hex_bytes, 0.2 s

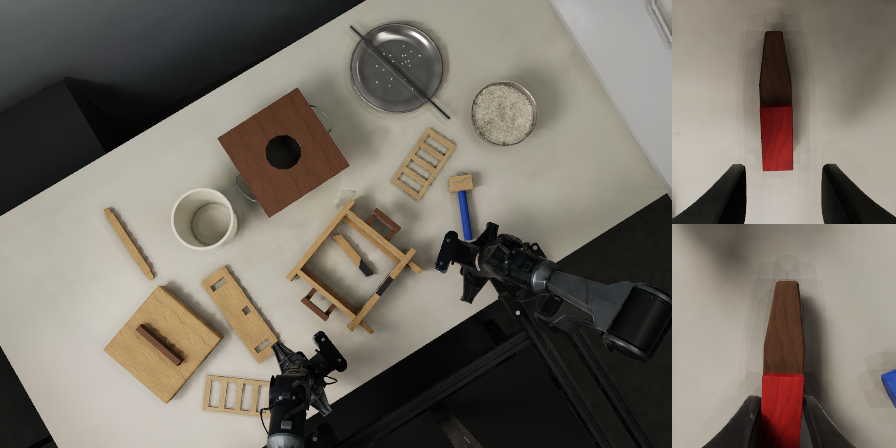R 281 1310 48, -7 100 2, 35 0 94, 16. L -52 1283 -168, 7 100 2, 61 -3 -79, 34. Camera 1331, 0 100 10, 100 0 0

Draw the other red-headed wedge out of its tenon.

7FE80182D7FA8017EFFFF800800800800800800A7C
